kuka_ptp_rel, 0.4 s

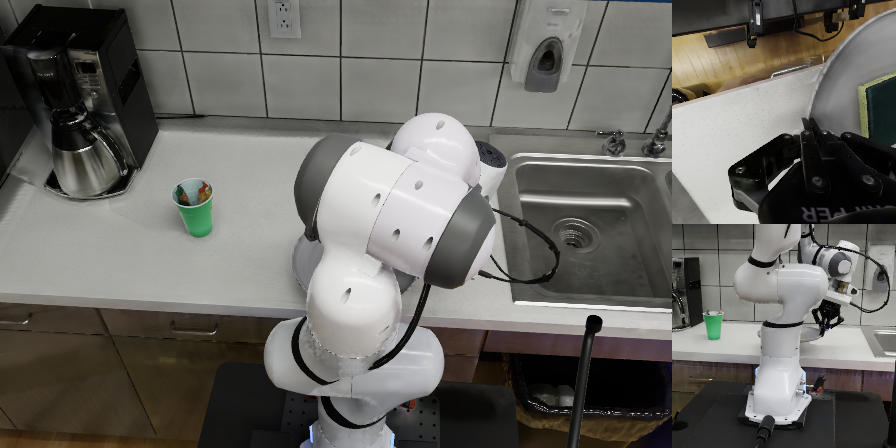R joints 2 -15 -27 -160 11 142 -25, 344 -107 85, 4 24 -97, 18 95 25, 4. Camera -498 -28 1121, 68 7 -73, 10 -100 0

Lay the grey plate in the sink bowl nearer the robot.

PTP_REL {A1 -1.54, A2 4.03, A3 -2.10, A4 3.92, A5 2.92, A6 0.66, A7 1.74}
GRIP(0.0)
